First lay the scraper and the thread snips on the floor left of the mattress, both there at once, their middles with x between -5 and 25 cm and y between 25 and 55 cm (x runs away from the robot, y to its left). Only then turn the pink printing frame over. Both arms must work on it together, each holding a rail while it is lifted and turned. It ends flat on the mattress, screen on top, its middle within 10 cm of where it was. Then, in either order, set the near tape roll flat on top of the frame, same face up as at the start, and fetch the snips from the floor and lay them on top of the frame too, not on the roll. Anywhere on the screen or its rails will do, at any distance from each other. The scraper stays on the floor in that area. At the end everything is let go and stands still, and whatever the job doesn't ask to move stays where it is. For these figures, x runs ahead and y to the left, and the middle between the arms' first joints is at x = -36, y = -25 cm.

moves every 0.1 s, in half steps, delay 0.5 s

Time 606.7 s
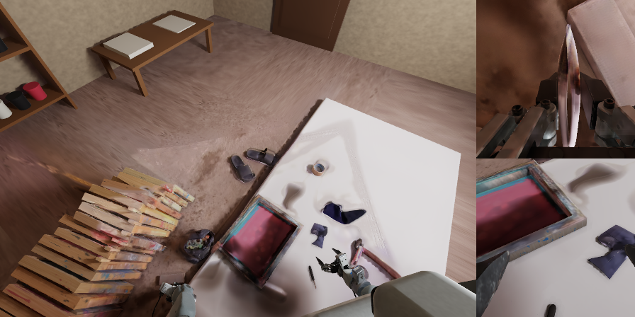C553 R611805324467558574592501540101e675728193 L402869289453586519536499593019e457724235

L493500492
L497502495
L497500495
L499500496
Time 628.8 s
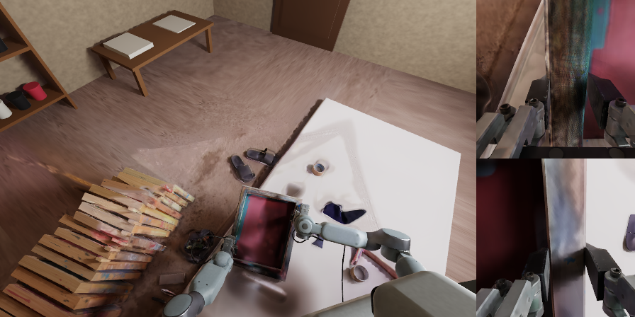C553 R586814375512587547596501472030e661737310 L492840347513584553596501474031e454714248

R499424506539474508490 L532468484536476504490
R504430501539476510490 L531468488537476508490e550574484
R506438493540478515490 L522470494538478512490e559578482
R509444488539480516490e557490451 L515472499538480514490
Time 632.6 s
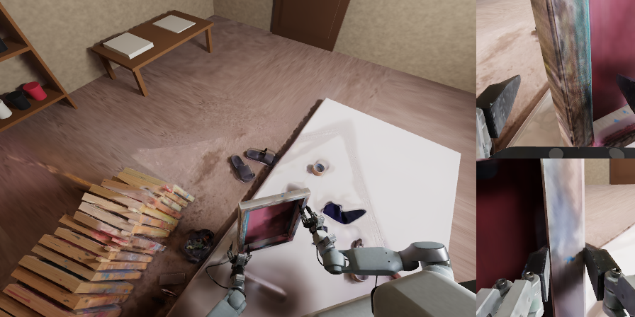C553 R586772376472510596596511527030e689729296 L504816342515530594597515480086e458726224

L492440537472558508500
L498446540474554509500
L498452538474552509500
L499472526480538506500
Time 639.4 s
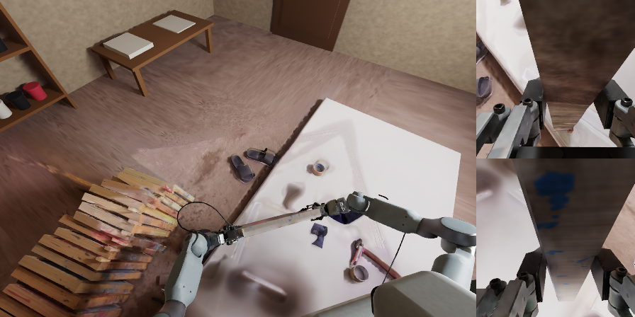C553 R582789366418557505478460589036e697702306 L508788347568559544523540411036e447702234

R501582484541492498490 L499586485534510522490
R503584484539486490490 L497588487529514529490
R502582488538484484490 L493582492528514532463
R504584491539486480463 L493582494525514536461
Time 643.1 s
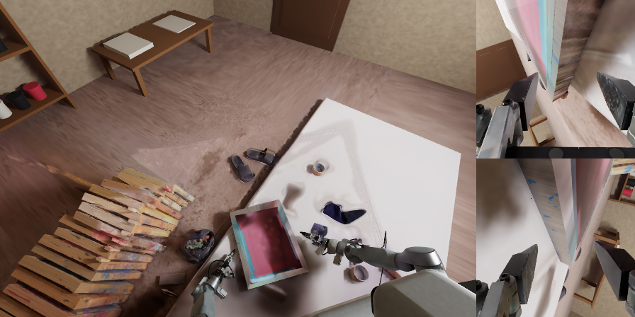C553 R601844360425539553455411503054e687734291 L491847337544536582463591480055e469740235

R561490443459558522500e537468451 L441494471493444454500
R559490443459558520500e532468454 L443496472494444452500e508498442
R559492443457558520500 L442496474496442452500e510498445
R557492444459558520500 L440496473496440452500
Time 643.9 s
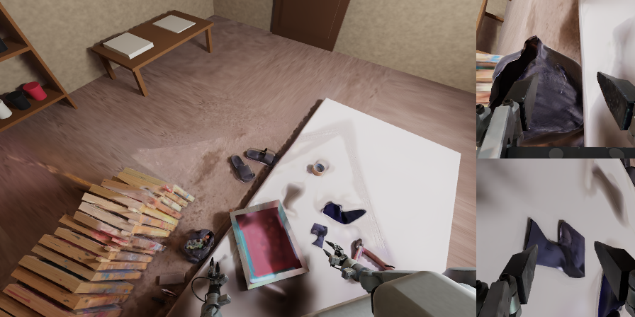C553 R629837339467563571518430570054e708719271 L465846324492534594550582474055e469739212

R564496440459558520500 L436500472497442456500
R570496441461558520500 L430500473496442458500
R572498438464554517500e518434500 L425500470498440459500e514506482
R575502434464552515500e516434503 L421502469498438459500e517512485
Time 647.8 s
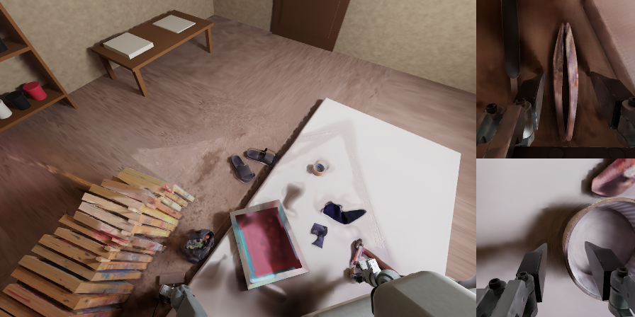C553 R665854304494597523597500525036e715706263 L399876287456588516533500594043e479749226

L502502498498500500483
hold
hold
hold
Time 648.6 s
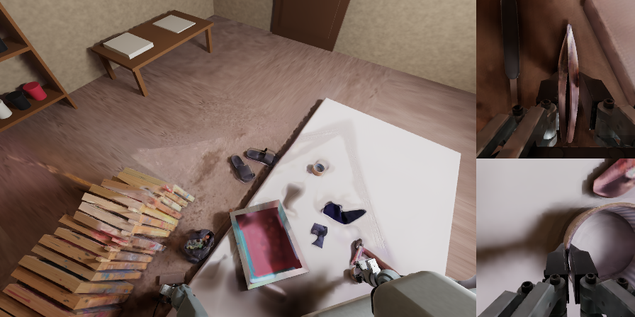C553 R664854304494597523597500525004e715706263 L399876287455588515533500595018e479749225

R442420514502496502496 L523374525504514501490
R413420527502494502496 L565384542504520501490
R400430536502494502496 L596402559506524501490
R384442547501494504497 L622430560504526499490
R385452549502494502496 L623442559502526500490
R382460555504494503497 L628454562502526500490
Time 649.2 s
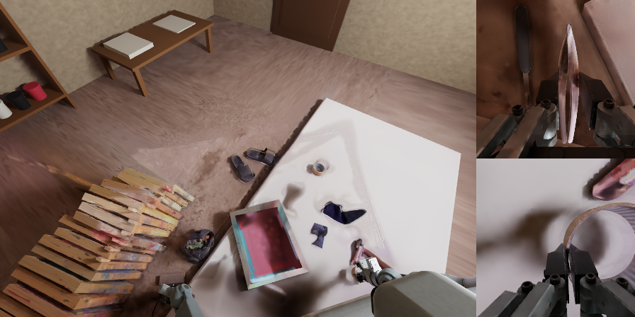C553 R661845304495597523597499525004e716702265 L402865286456589514534502594018e477746214

R382468555503494505496 L634462561502528500490
R384474557501492504497 L637468559502530498490
R388480558502492502496 L635470559502530498490
R388486558502494500497 L633474559502528500490
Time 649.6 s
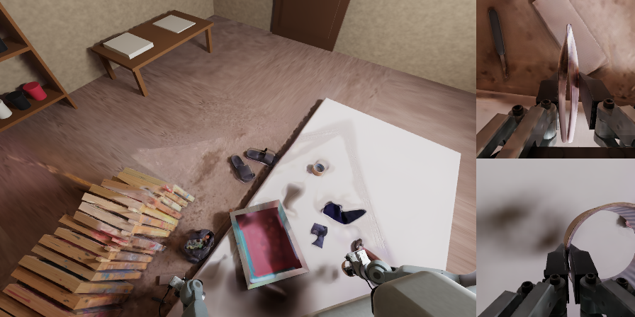C553 R643833310494597522596499529004e714706266 L420848294459588522548501588018e475742201

R387494552502494500496e420568569 L634474561504528501490
R388498554502494502496e420552581 L634476563504528499490
R394502557502492500496 L632478561502528498490
R392510557500492500496 L632480561502528498490
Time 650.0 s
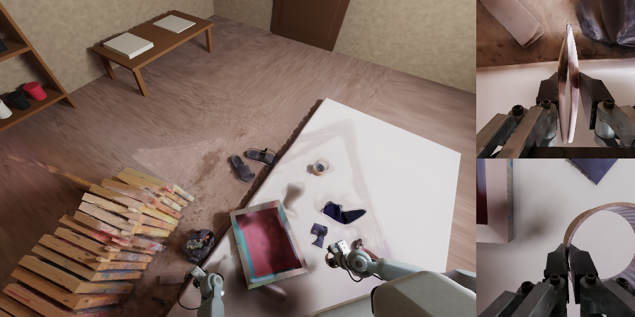C553 R620828319492597522594500534004e705725269 L446842305464589529564501577018e478743199

R393514553500494500497e403532574 L634484561502526500490e514522552
R399524554500494498496e406516578 L633488559502524500490e516524561
R400530557502494498496 L632490561502524498490
R412538547 L625502555502520500490
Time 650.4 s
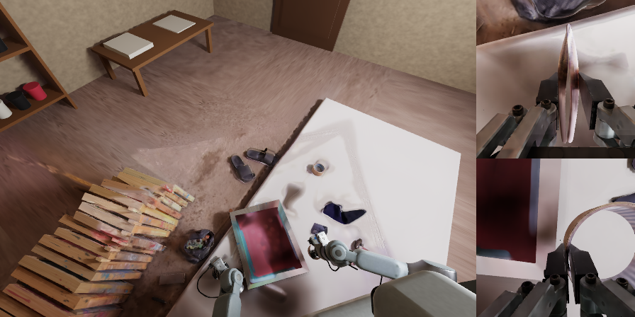C553 R598827330490597522592500538004e688739280 L473839315470588536578501563018e481747203

R429544538500496498496e421498553 L618514553502516500490
R453544527e446484552 L586530537500512500490e523514558
R473536523 L548540522500506500490e504504548
R487532512 L512540511
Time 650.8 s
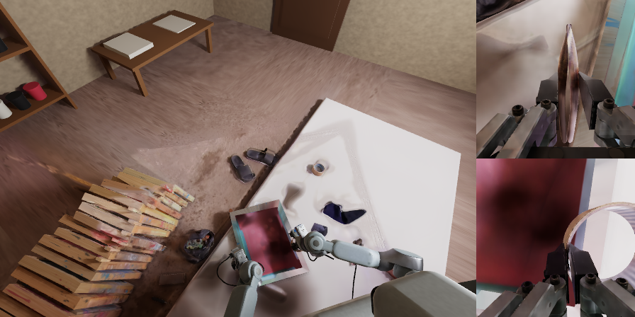C553 R576830340489597522591501542004e670746293 L500837326477588541588500548018e486752213

R491528506e484484527 L503534505
R497524505e491476535 L495526503
R500518508 L495522503
R504512503 L495512503e491496512
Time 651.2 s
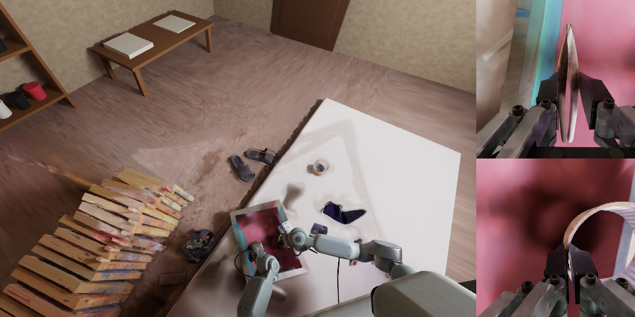C553 R562838346488597522590501545004e655746302 L521841335482588544592499539018e493757223

R500504500e498494508 L493502505e490494510
Re498492508 L491496504
L493496503
L493498503
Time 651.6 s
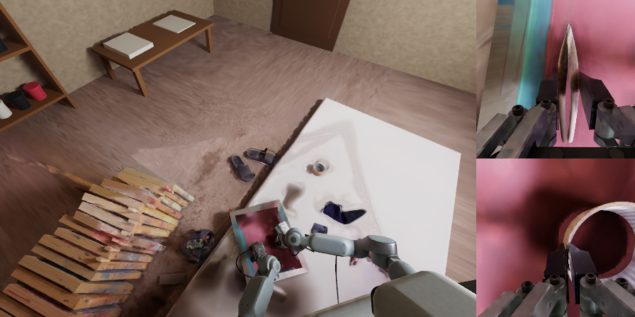C553 R560843348489597522590500544004e652744306 L523848336483588544592500538018e494758226

L493498503
L495498503
hold
hold
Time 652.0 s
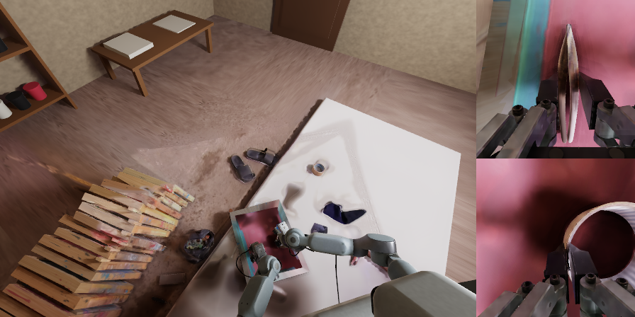C553 R560844348489597522589500545004e651743308 L523849336483588544592500538018e493757227

hold
hold
R500500500500500500531 L500498500500500500525
R500500500500500500530 L500498500500500500525
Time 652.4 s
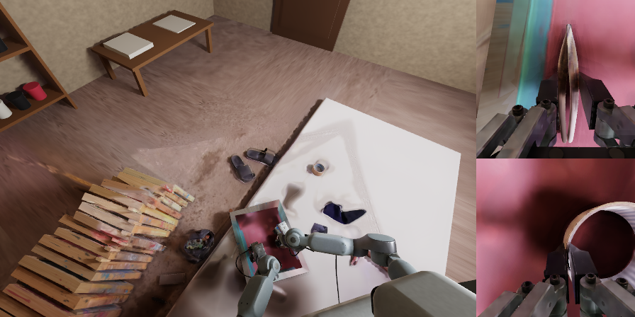C553 R560844348489597522590500545004e652743308 L522849336482588544592500538018e493757227

R500480500500500500524e505476526 L500480500500500500521
R500462498500500500508e509464535 L500460500500500500507
R501432504 L500434498502500500500
R501418496506498501500 L501420494504502501500e468484489
R508412489513498505500 L499414484514502503500e455476470
R516412481521498508500e556468506 L493412476522502505500
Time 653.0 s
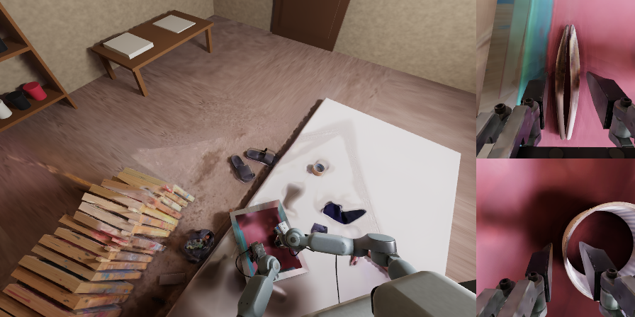C553 R560844347489597521590500544029e652742308 L522848336482588544592500538038e493757227

R515432479517498506500e545470508 L501438467518502502500
R509454477512496502500 L503458476512502501500
R502476488506498501500 L507480487
R501492494 L506494493
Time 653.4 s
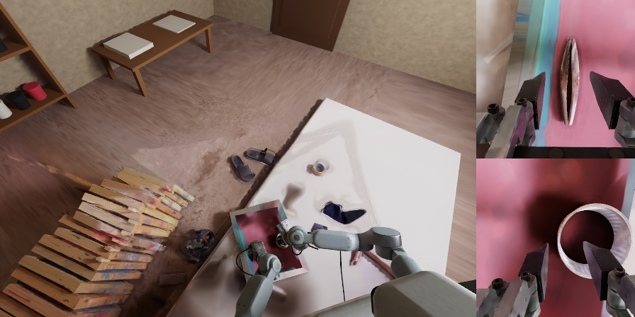C553 R562831347489596524590499544034e656736313 L521835335480587546592500539042e489755225

L503500496
L503500496
L503500496
hold
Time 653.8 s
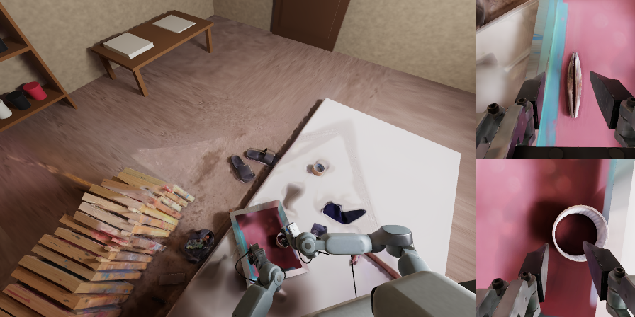C553 R565819345486593534590497544034e664732313 L519824331479581555592498538042e482751218

hold
hold
hold
hold
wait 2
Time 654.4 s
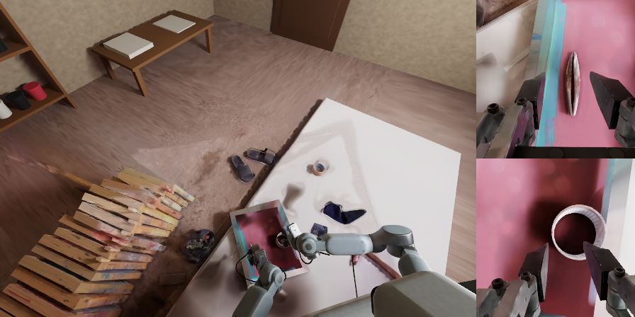C553 R565819344486593535590497544034e664732313 L520823331479581555593498538042e482751217

hold
hold
hold
hold
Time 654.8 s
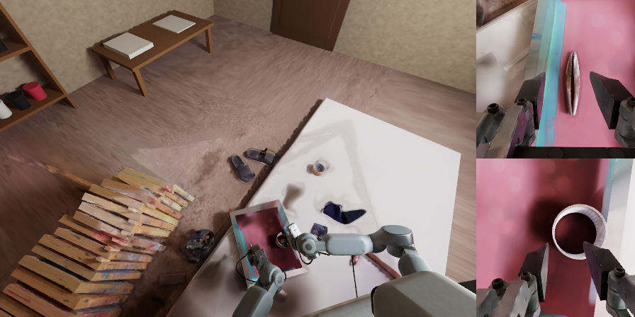C553 R565819344486593534590497544034e664732313 L520823331479581555593498538042e482751217

hold
hold
hold
hold
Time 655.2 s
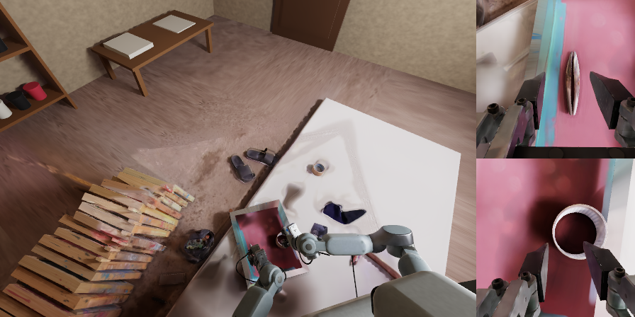C553 R565819344486593534590497544034e664732313 L520823331479581555593498538042e482751217

hold
hold
hold
hold
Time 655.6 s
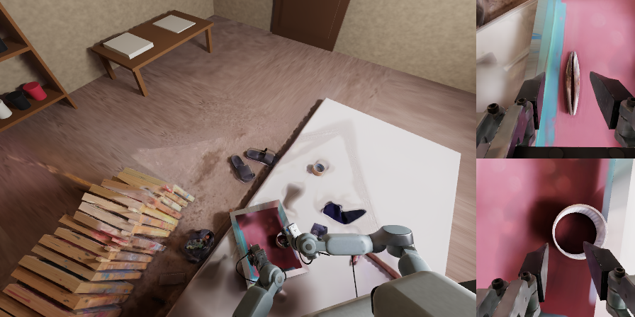C553 R565819344486593534590497544034e664732313 L520823331479581555593498538042e482751217

done
